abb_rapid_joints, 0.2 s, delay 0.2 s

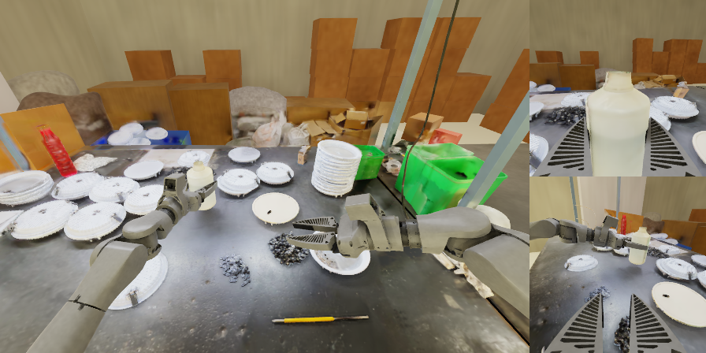R joints -89 -38 10 -132 21 -33 56, 280 -55 157, 37 84 -39, 92 -39 3, 45. L joints 76 26 1 -111 -27 24 2, 546 264 138, 97 -13 -20, -14 -99 0, 99. Base. Camera -119 25 586, 84 0 -54, 0 -100 -1
T_ROB_R: MoveAbsJ [-88.8,-38.3,10.0,-132.2,21.0,-32.5,56.5], vmax, fine, tool0;
T_ROB_R: g_MoveTo 45.2;
T_ROB_L: MoveAbsJ [76.1,25.9,1.1,-110.7,-26.6,23.7,2.4], vmax, fine, tool0;
T_ROB_L: g_MoveTo 98.9;
Set_base [0.0,0.0,0.0];

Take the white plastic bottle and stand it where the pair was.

T_ROB_R: MoveAbsJ [-95.2,-43.1,14.1,-129.9,22.0,-25.1,62.5], vmax, fine, tool0;
T_ROB_R: g_MoveTo 36.3;
T_ROB_L: MoveAbsJ [74.4,25.0,0.8,-103.7,-25.8,19.4,2.0], vmax, fine, tool0;
T_ROB_L: g_MoveTo 72.0;
Set_base [-0.3,0.0,0.0];
